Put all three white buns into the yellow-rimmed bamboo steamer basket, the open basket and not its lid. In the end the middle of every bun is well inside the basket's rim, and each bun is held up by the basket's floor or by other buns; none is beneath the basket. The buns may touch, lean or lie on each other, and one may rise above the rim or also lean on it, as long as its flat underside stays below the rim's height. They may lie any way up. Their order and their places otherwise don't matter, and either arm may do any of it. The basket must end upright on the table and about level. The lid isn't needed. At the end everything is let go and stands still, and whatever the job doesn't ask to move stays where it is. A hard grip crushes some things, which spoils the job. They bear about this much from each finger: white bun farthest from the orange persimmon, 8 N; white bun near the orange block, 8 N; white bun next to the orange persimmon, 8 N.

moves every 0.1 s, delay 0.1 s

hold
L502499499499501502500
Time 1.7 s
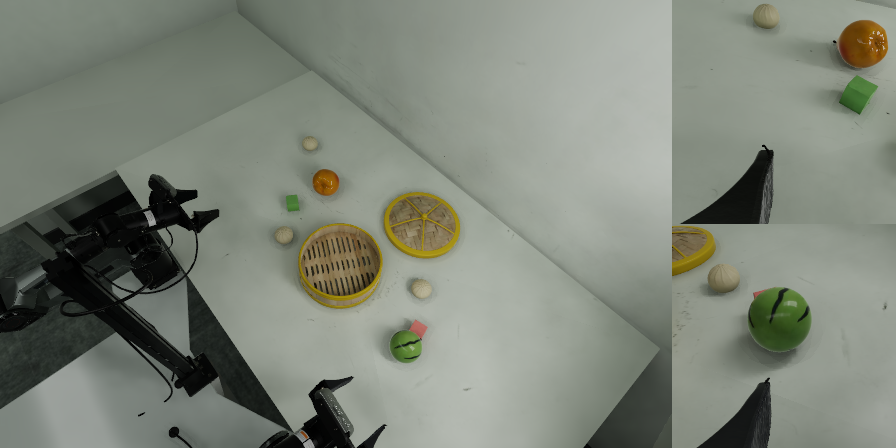C557 R512716287575538554557503418100 L415713406569538561570485430099

L504497498498503504500
L506494497496505507500
L509492497494506509500
L513492496493507512500
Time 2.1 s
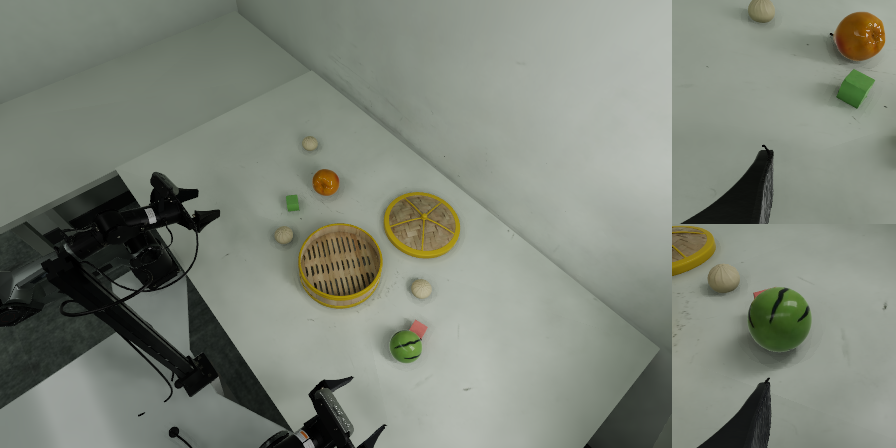C557 R512716287575538554557503418100 L416712405569543558568487428099

L516493497493508514500
L520494497492509516500
L524496497492511517500
L528499497492512518500
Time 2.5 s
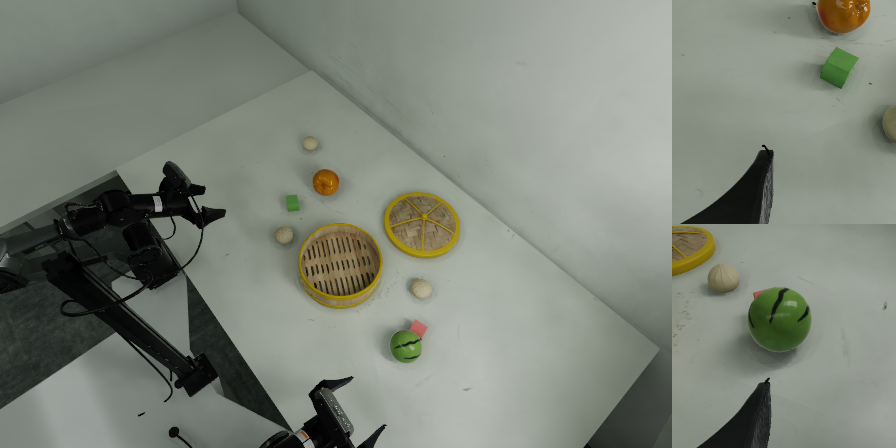C557 R512716287575538554557503418100 L422709404566560546562492422099

L532502497493513519500
L536506496492513519500
L538510495492513519500
L538515495493513519500
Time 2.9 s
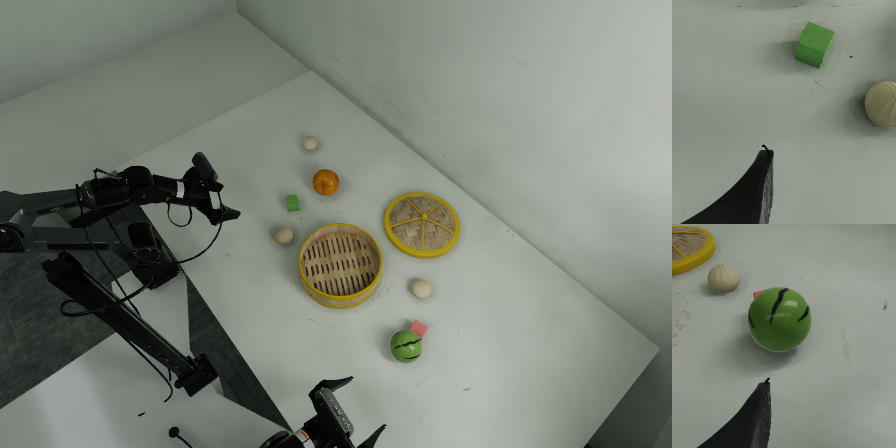C557 R512716287575538554557503418100 L433710404557576532551498414099

L538519493493513519500
L536523491493513518500
L534525490493512517500
L530526489494511515500
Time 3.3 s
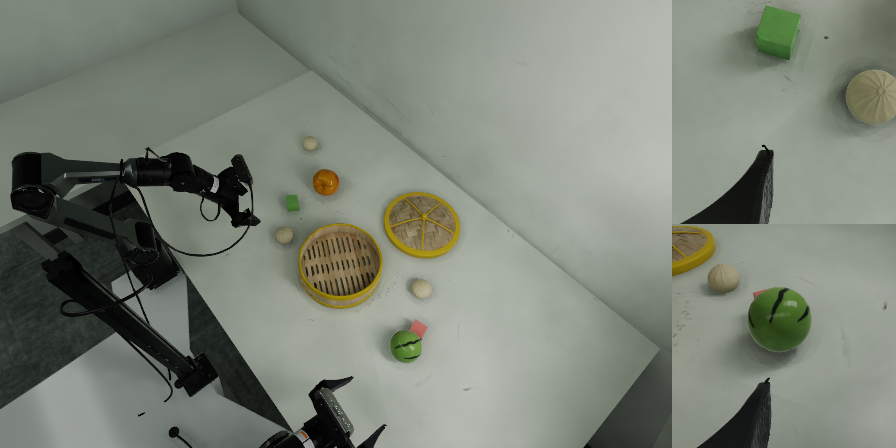C557 R512716287575538554557503418100 L444716403545587520540501408099

L526524489495509513500
L521522489496508511500
L515519491496506509500
L510513493497504507500
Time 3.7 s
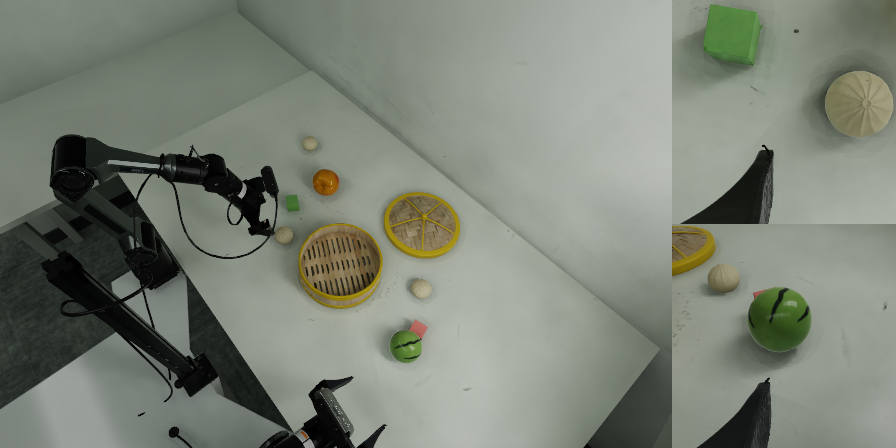C557 R512716287575538554557503418100 L453725400533594511529501404099

L505507495498502504500
L502503496
L500502497
L500502497
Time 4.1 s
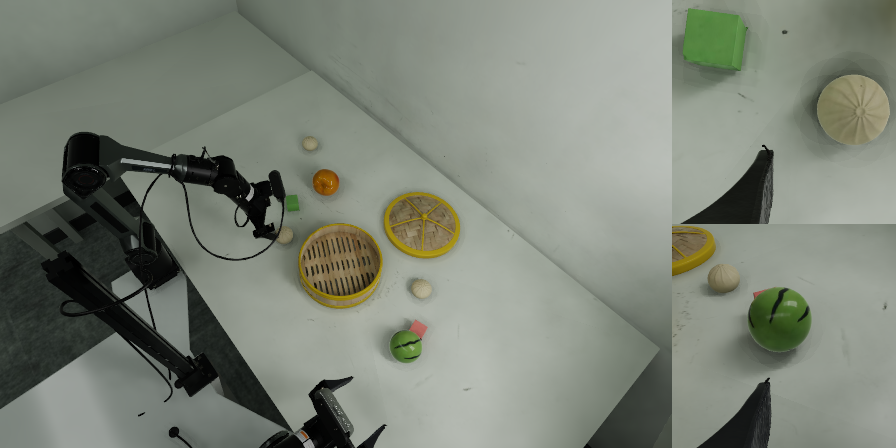C557 R512716287575538554557503418100 L455726399531595510528501404099

L500502497
L500501498
L499501498
hold
hold
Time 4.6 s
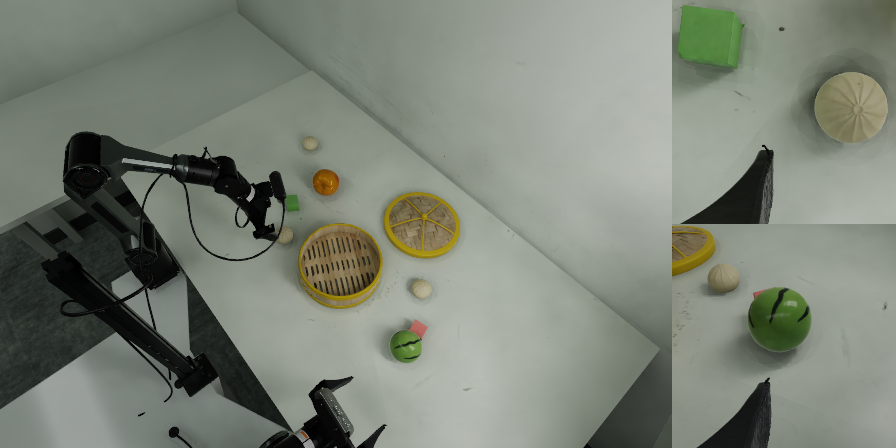C557 R512716287575538554557503418100 L455727399530595509527501404099

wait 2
L505514500500500500478
L509529500500500500478
L510528500500500500488
L511530502
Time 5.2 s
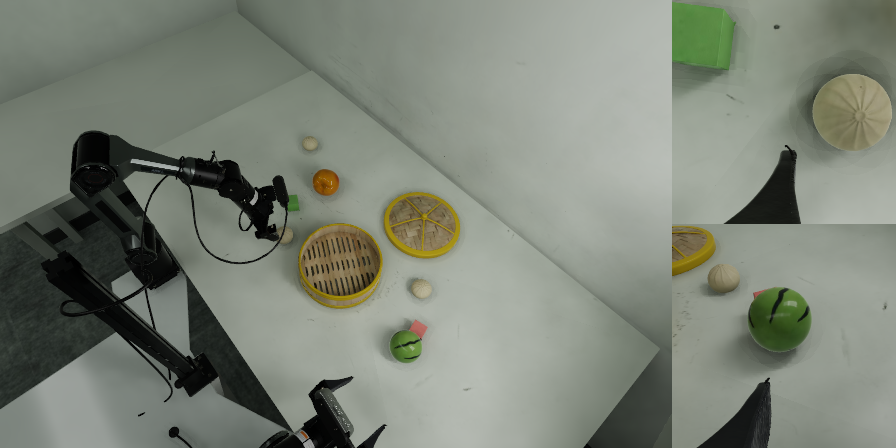C557 R512716287575538554557503418100 L456733398528596508527501404078

L512531503
L512531504
L510529503
L508520503
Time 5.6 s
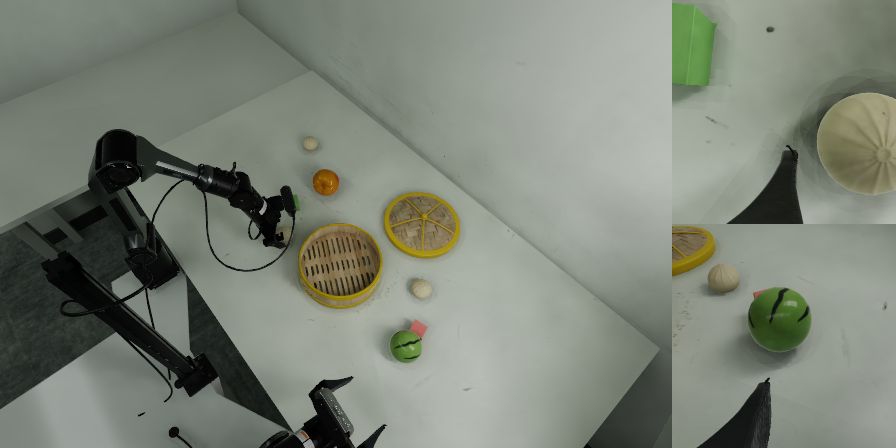C557 R512716287575538554557503418100 L459743399528596508527500404078

L506514502
L504507502501499498465
L502503501501499498465
L501501501500500499479
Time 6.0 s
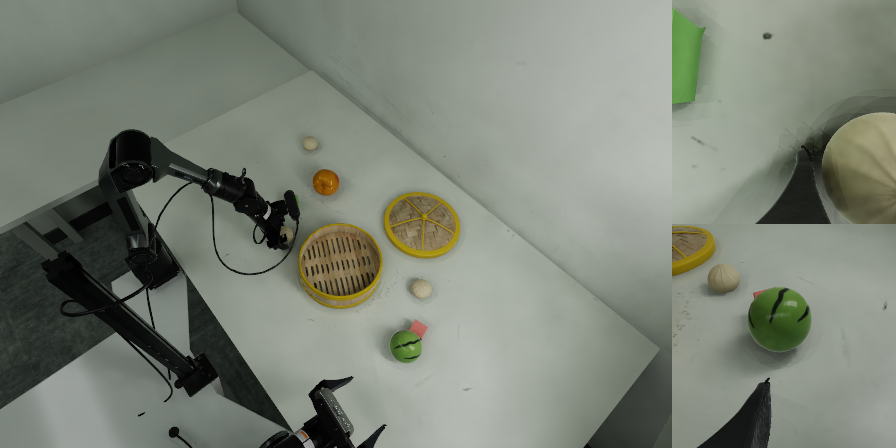C557 R512716287575538554557503418100 L461746399529595508528500404047

L500501501500500499495
hold
hold
hold
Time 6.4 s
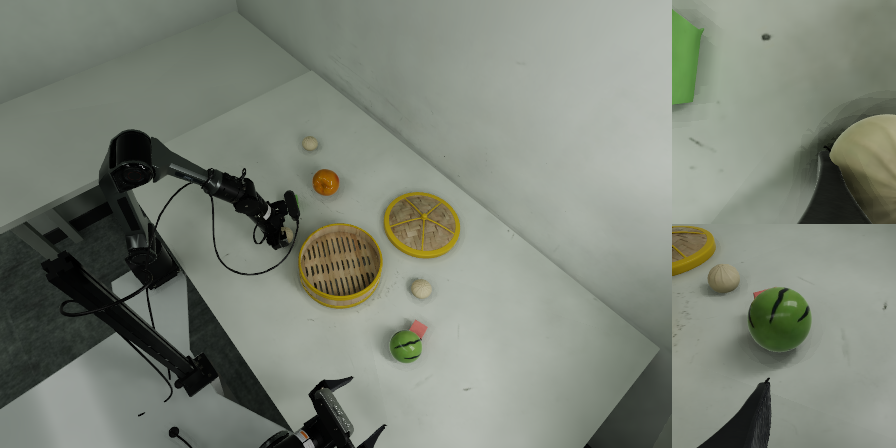C557 R512716287575538554557503418100 L461746399529595508528500404044

L496489500
L492477499
L490462494
L489451491
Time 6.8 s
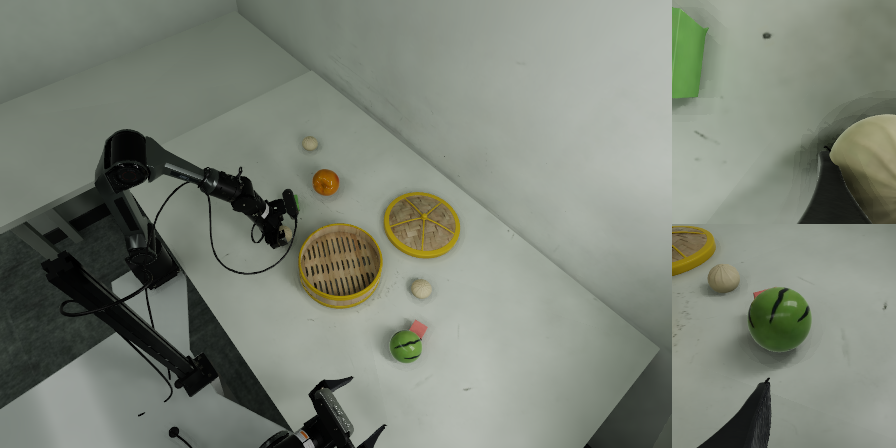C557 R512716287575538554557503418100 L459742399530595508528500404044

L497448484
L506447478
L507463484
L503479492
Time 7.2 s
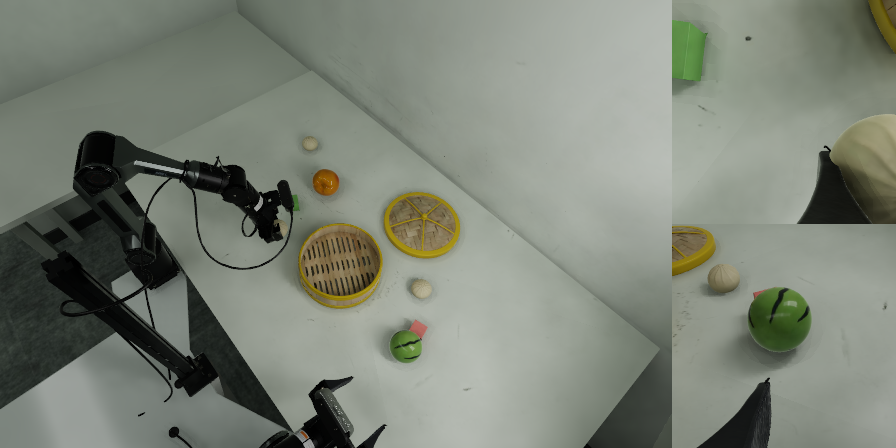C557 R512716287575538554557503418100 L460729394529595508527499404044

L500490499
L500493500
L500492501
L501492501
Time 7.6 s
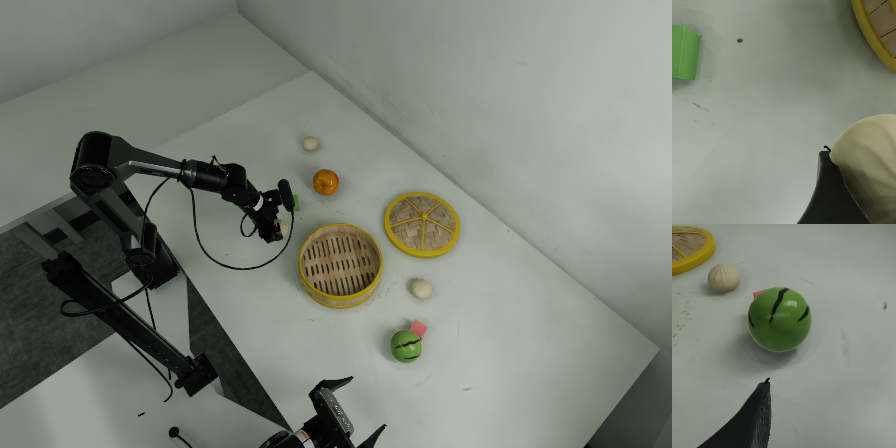C557 R512716287575538554557503418100 L460727392529596508528499404044

L501493501
L501496500
hold
hold
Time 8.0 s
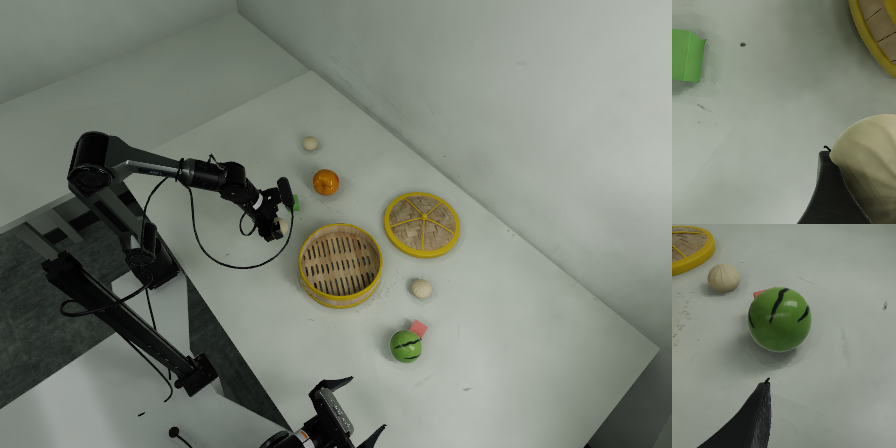C557 R512716287575538554557504418100 L460725392529595508528500404044

hold
L505499498500502500500
L517496493501505500500
L533494485501510500500
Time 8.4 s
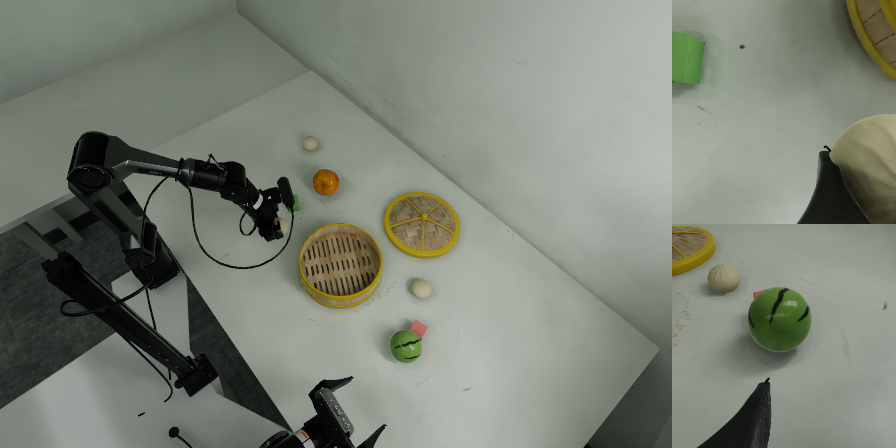C557 R512716287575538554557504418100 L461724392530595508527500404044

L546495475500514501500
L553497467500517502500
L554499460500519502500
L549501457500518502500
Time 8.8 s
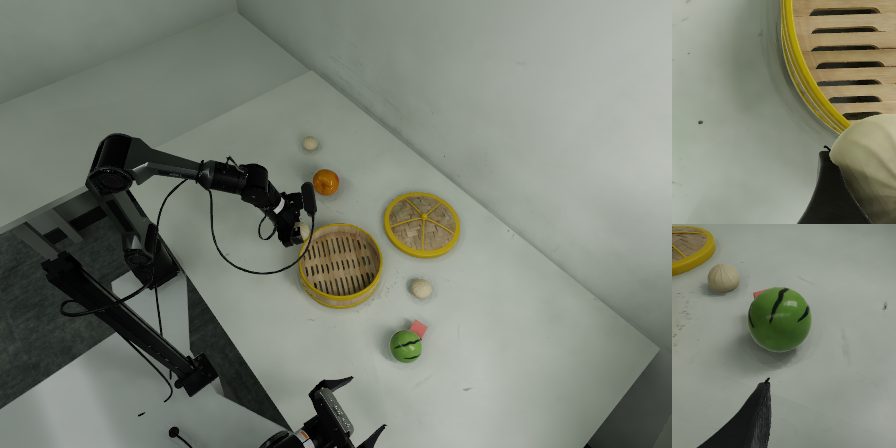C557 R512716287575538554557504418100 L479720383532594505510501401044

L539504461499515502500
L525506471499510503500
L511507484499506503500
L503507493499503502500
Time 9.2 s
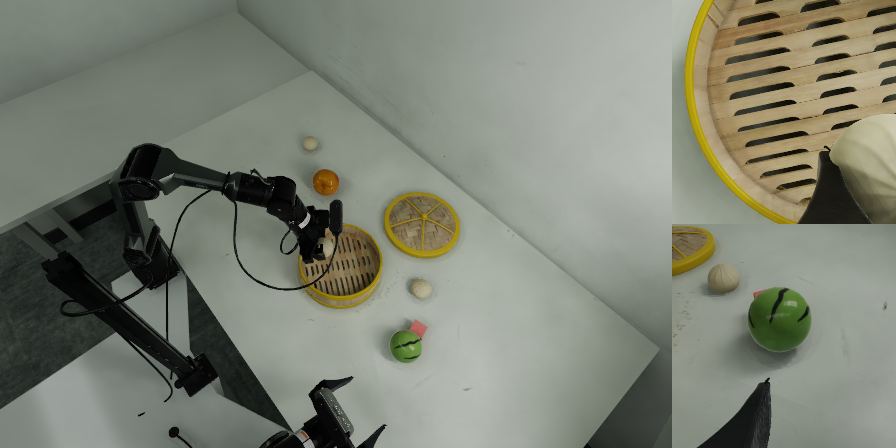C557 R512716287575538554557504418100 L490720373532595500497501400044

L500506497
L500506498
L500506498
L500506498
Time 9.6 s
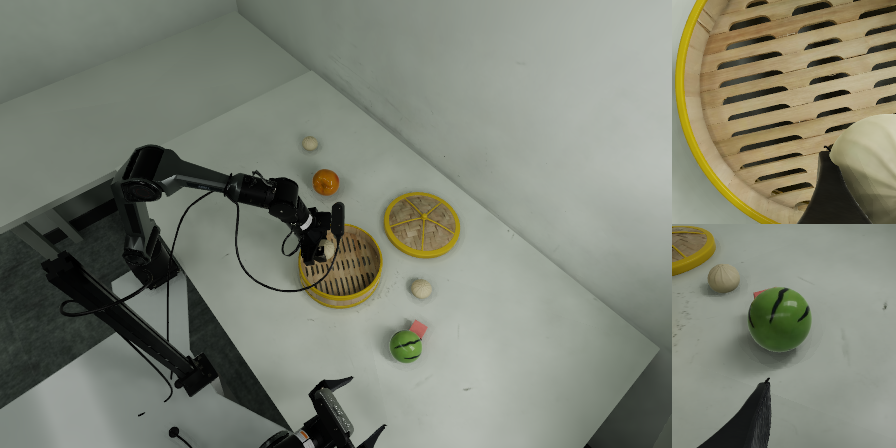C557 R512716287575538554557504418100 L490720373532595500496501400044

L500505499
L500504500
L500502500
hold
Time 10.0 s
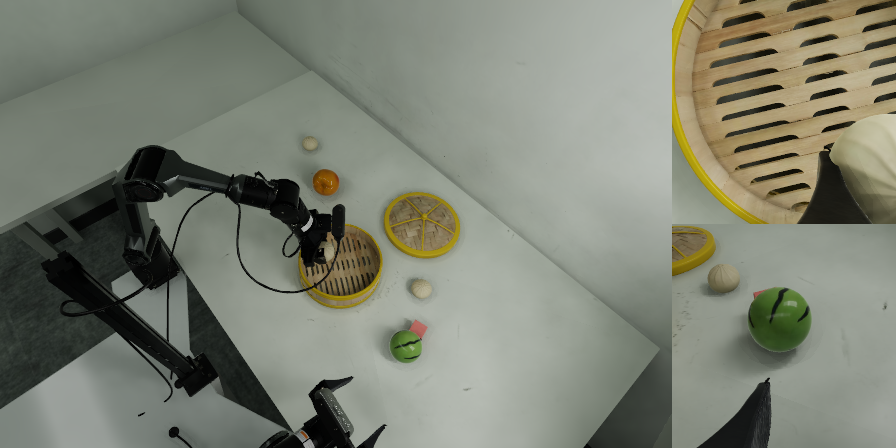C557 R512716287575538554557504418100 L490721372531595499495500400044

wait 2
L504515499
L509529497
L508527497
L507528498
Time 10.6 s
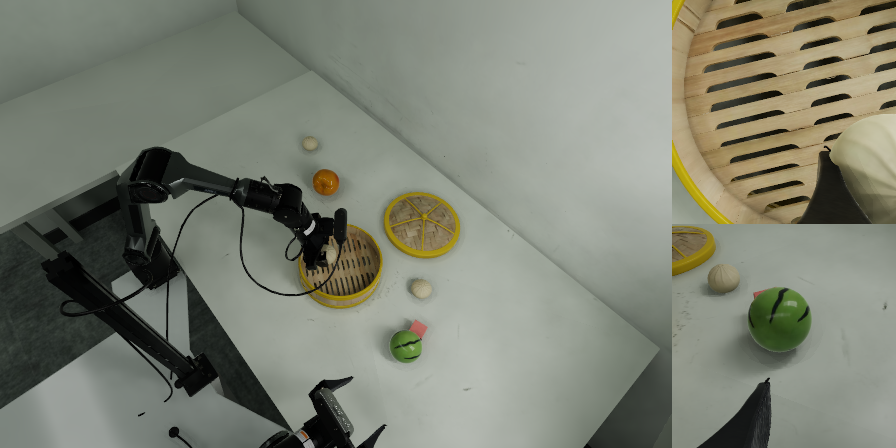C557 R512716287575538554557504418100 L491726372530595499495500400044

L507528498
L507528498
L506526498
L504518498
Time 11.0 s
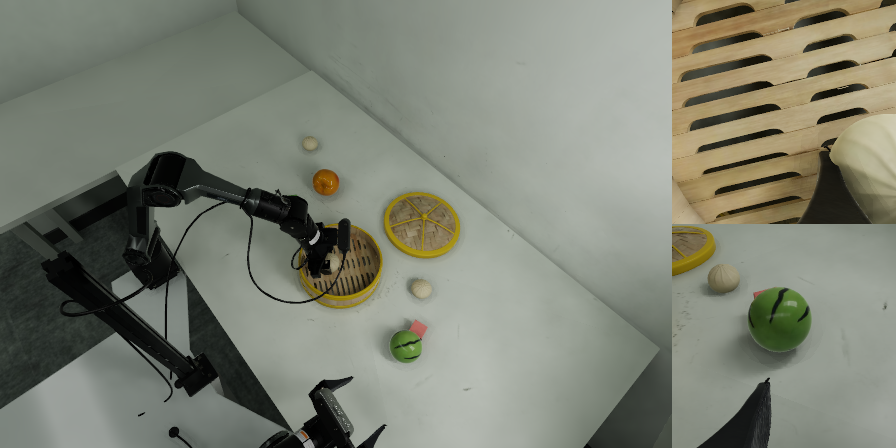C557 R512716287575538554557504418100 L493737372530595499495500400044

L503512499
L502506499501499500516
L501503499501499500516
L500501499501499500509
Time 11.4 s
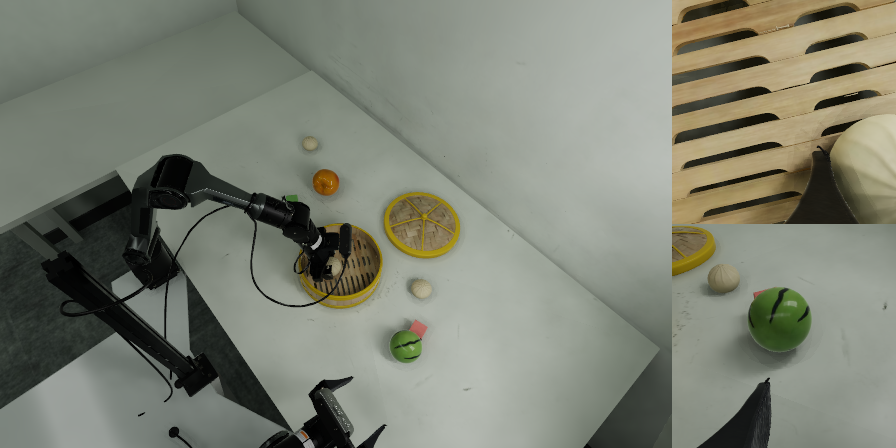C557 R512716287575538554557504418100 L494740371530595499496500400058

hold
hold
hold
L497490499
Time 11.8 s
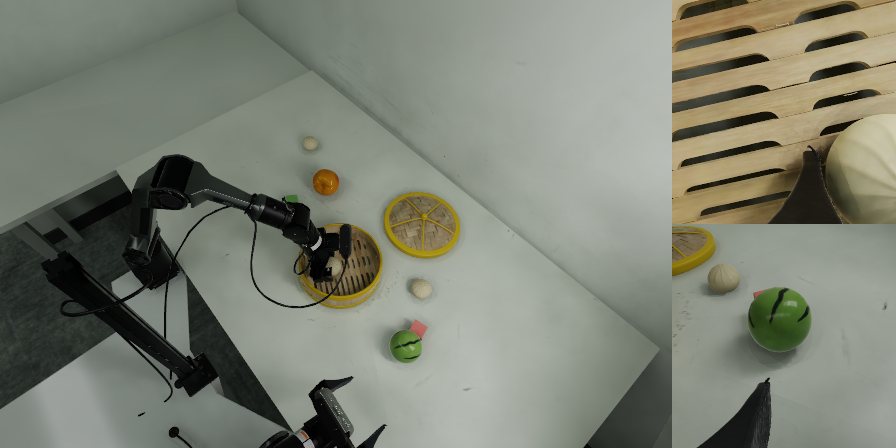C557 R512716287575538554557504418100 L494740371530595499496500400058

L494480500
L488467504
L483456508
L480456519
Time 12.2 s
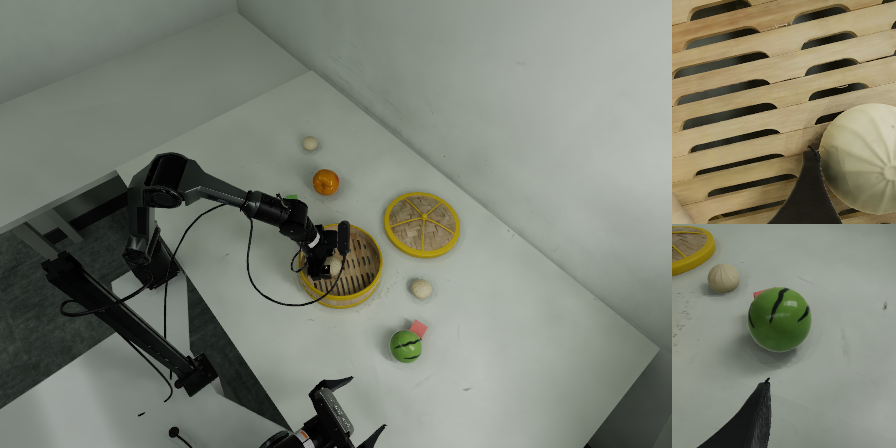C557 R512716287575538554557504418100 L492732371531595500496501400058

L479460528
L485474523
L490486512
L494494503
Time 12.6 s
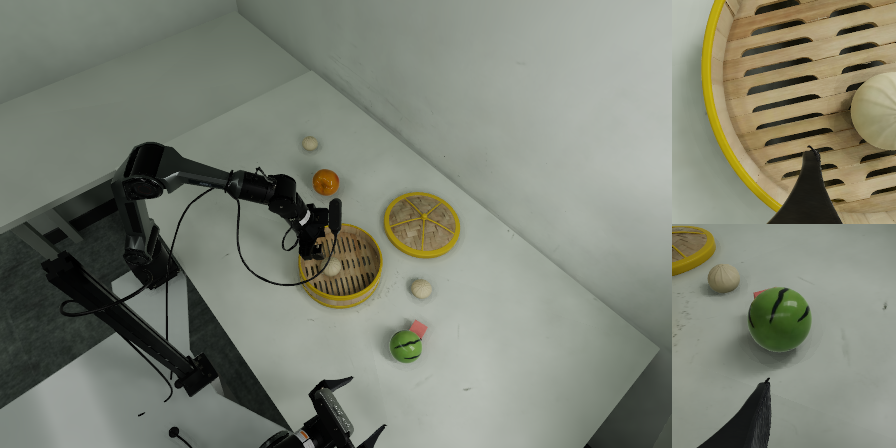C557 R512716287575538554557504418100 L488723379531595501497502400058

L496496499
L496496500
L496496500
L497496500
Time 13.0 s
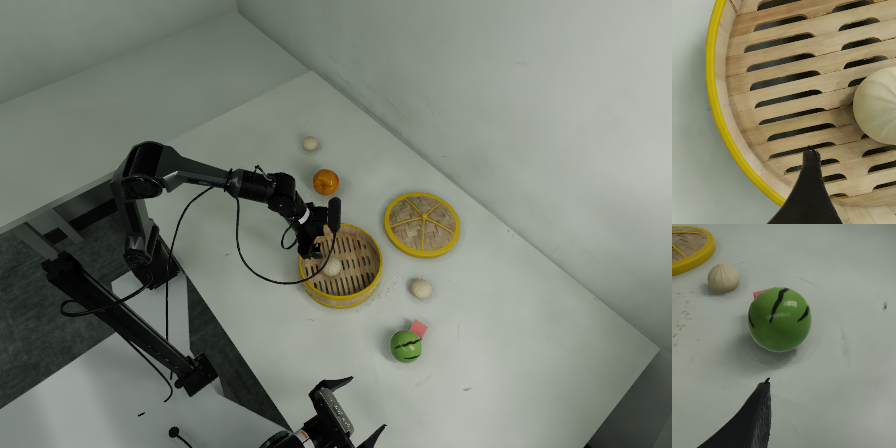C557 R512716287575538554557504418100 L487723379531595500496502400058

L498498499
hold
hold
hold
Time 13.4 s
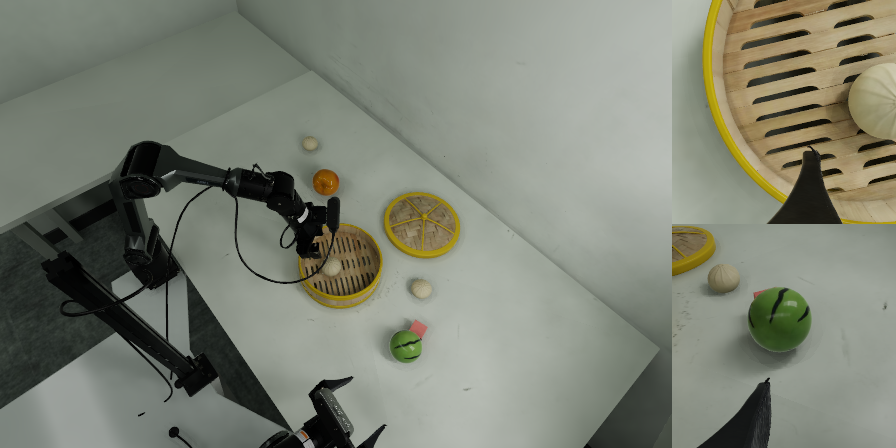C557 R512716287575538554557504418100 L487722379530595500496501400058

L503500507500498500500
L510499527500493499500
L518497556500485498500
L523499588500476498500
L519502616500469499500
L508504636500465499500
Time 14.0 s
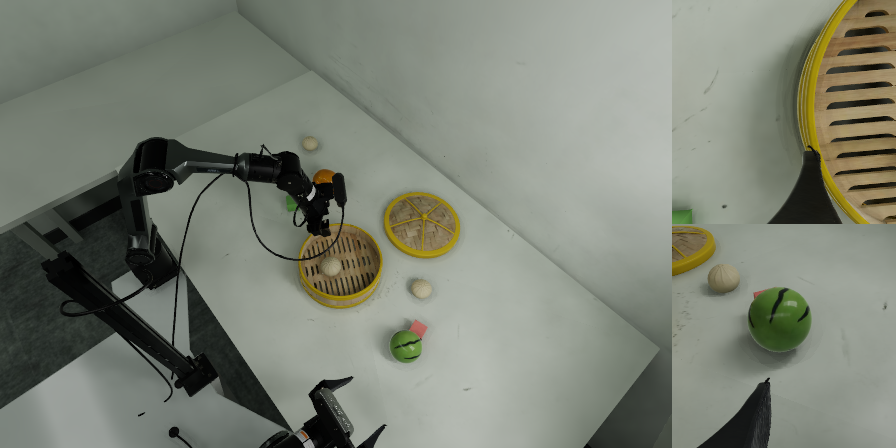C557 R512716287575538554557504418100 L493720403533594507518501402058

L491506648500462499500
L488506601500474499500
L476507598500474499500
L466507601501474499500
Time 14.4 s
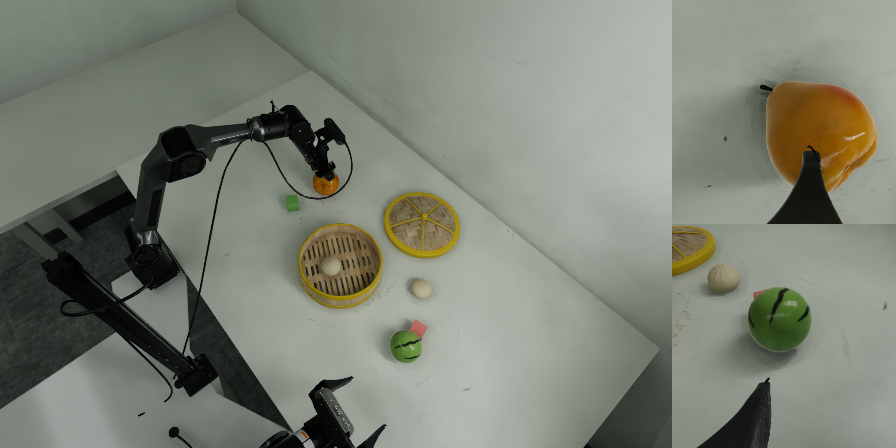C557 R512716287575538554557504418100 L490721441530594518549501413058

L456508608501472499500
L450509597501474499500
L462508564500482500500
L481506531500490501500
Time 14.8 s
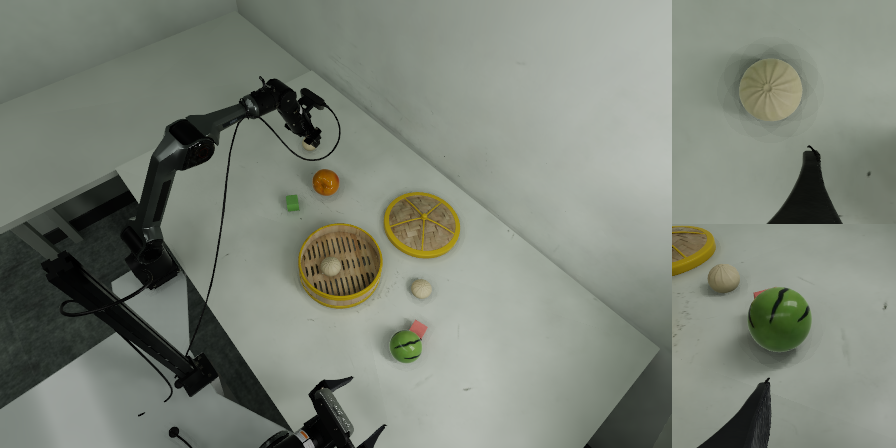C557 R512716287575538554557504418100 L476722474526593527572500431058

L496505510500497501500
L502505502
L502505501
L502505501
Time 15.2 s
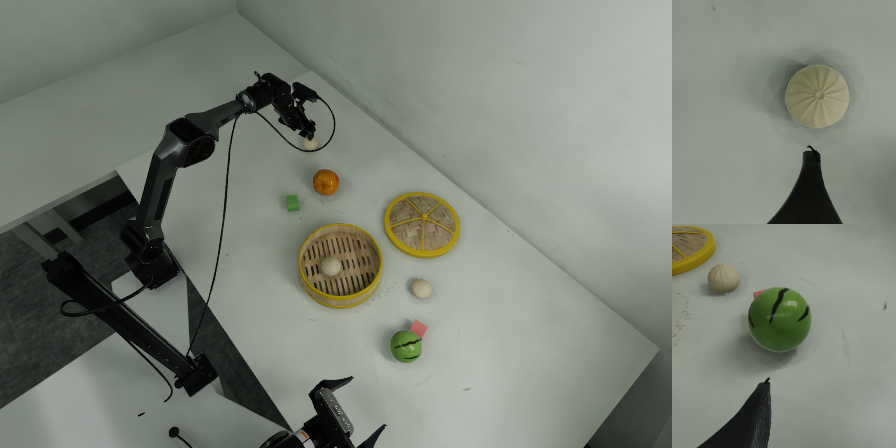C557 R512716287575538554557504418100 L473722478524593528576500435058

L501505501
L501504501
L501502501
hold
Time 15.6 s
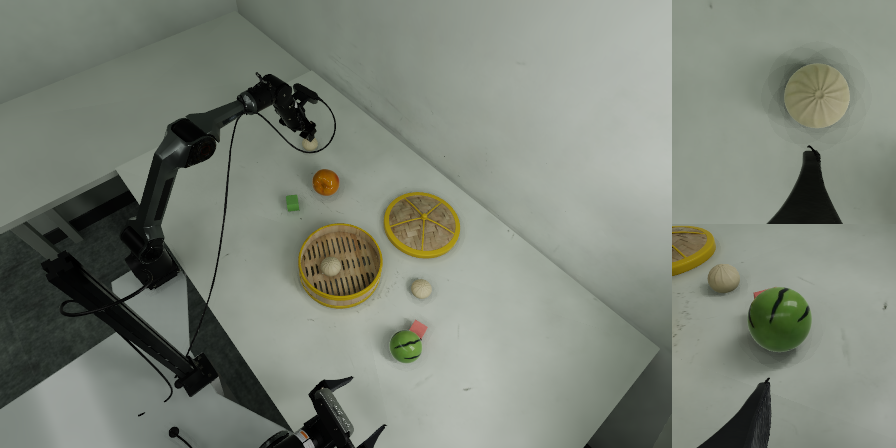C557 R512716287575538554557504418100 L473723478524593528576500434058

hold
hold
hold
L500512509500500500519
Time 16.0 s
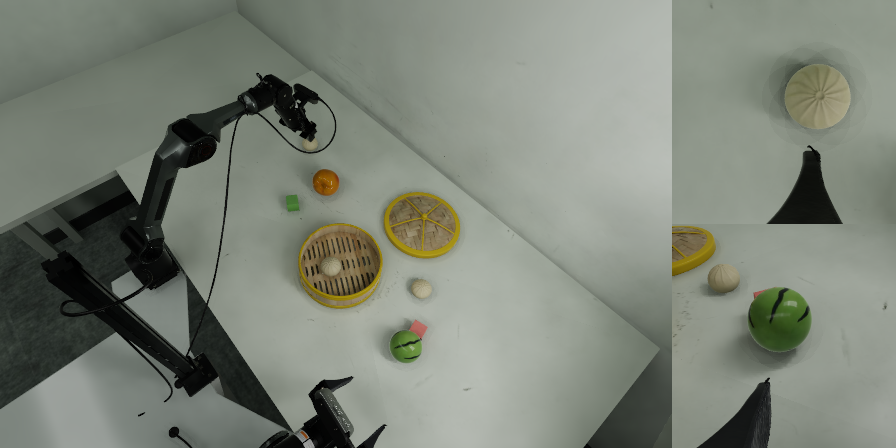C557 R512716287575538554557504418100 L473724478523593528576501435058

L500524517500499500519
L500529521500500500510
L502534522
L504535522
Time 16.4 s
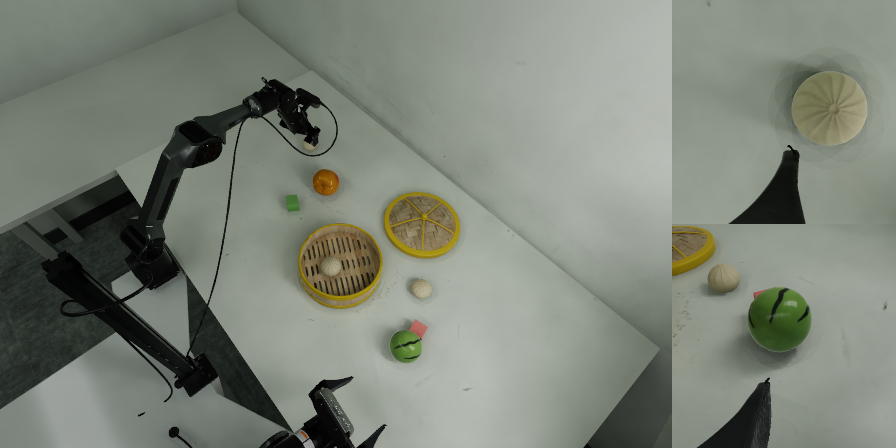C557 R512716287575538554557504418100 L474733483522594527576501435077

L505528517
L507526513
L508524512
L507519511
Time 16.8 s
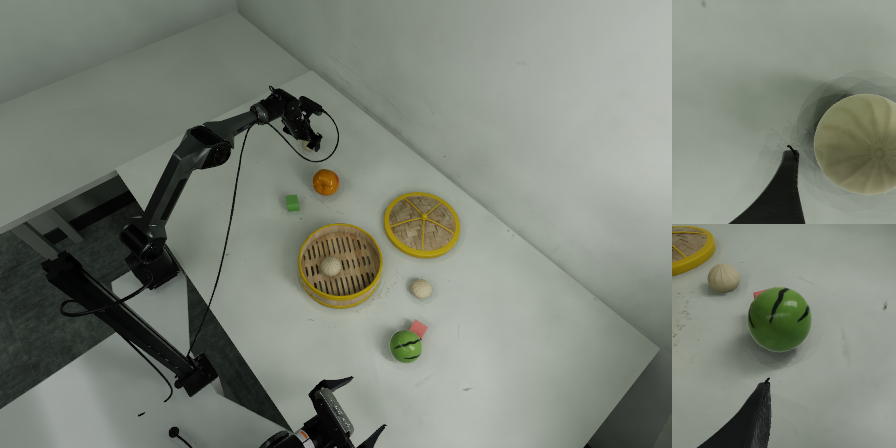C557 R512716287575538554557504418100 L475743487522594527576502435077

L505515509
L503507506501500498465
L502501504501500498465
L501499503501500498479
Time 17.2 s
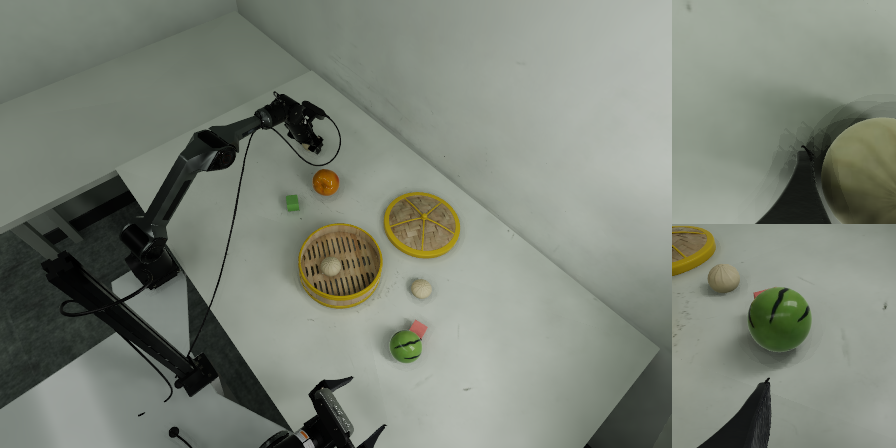C557 R512716287575538554557504418100 L477747488522593528576502435047

hold
hold
hold
hold
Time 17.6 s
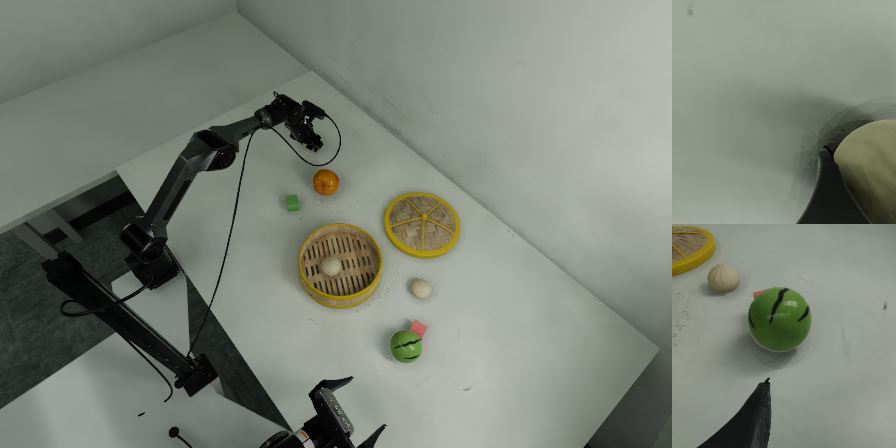C557 R512716287575538554557504418100 L477747489522593528576501435044

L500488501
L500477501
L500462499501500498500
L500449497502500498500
